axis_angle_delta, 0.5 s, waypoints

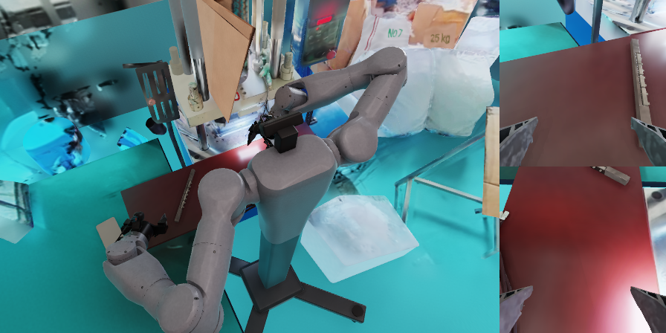R 261 -22 151, -2 57 -82, 100 4 0, 82. L 184 404 110, 72 -37 -59, -42 -91 5, 82. Camera -396 307 1159, 50 -24 -83, -43 -90 0

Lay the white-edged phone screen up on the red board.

right position: 0.0 0.0 0.0; rotation: 0.58 0.47 -0.67 0.1; gripper: 8.3
left position: 3.9 14.2 -2.8; rotation: 0.19 0.67 0.72 32.0; gripper: 8.3
